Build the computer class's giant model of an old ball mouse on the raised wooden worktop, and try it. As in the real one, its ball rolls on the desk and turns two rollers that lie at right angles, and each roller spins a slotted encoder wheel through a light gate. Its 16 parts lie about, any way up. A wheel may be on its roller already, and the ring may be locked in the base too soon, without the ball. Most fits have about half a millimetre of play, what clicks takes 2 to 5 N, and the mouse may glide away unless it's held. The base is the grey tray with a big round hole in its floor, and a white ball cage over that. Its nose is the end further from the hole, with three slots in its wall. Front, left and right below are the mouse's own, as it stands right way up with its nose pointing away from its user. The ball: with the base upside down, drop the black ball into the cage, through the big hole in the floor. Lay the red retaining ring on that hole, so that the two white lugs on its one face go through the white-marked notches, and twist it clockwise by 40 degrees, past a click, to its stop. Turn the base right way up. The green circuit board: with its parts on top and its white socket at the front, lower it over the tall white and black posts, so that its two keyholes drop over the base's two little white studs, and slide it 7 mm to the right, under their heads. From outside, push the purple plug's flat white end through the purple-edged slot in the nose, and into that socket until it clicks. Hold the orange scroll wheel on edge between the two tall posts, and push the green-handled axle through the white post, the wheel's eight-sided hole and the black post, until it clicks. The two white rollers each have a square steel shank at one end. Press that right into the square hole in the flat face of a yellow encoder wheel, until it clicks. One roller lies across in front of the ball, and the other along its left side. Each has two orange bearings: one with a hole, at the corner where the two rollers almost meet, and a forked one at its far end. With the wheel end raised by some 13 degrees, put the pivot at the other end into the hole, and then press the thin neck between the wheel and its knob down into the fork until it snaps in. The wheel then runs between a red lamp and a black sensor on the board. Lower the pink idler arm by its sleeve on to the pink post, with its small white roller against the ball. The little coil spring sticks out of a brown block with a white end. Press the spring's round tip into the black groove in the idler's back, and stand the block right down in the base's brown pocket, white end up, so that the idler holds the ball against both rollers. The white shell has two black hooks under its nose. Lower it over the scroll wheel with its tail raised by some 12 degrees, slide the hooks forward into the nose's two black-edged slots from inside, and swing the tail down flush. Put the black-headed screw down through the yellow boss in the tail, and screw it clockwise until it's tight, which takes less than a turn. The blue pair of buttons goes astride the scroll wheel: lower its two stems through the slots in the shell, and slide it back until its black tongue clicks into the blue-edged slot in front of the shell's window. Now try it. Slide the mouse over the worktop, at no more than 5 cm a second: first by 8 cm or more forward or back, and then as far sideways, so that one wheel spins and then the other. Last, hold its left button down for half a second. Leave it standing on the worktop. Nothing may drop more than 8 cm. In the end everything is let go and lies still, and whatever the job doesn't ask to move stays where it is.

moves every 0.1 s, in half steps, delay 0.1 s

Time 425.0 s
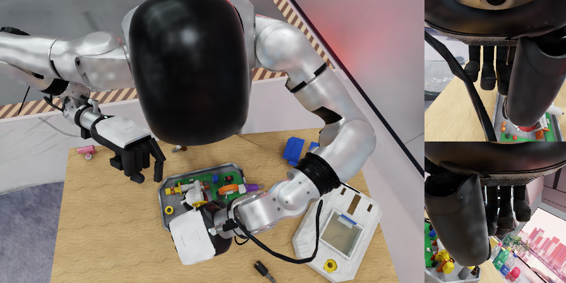C567 R459648291527571435588454486030e408592331 L491653269507582557594476523015e552597294

R450508554525520491505 L530526490485494506491
R449508549528522490505 L526524487483492504491
R442510551530524488505 L522524487483492504491
R453510546528520490505 L522520487488492502491
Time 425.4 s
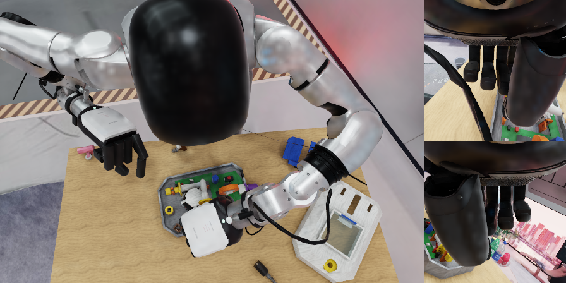C567 R448648295518575437582453468031e410588336 L495659271502585553595482526015e556598299

R456510540528516490505 L515518482490494501491
R450514539534518489505 L513520482494494501491
R433520543540530487505 L515530482496494499491
R432524539542532486505 L511530481
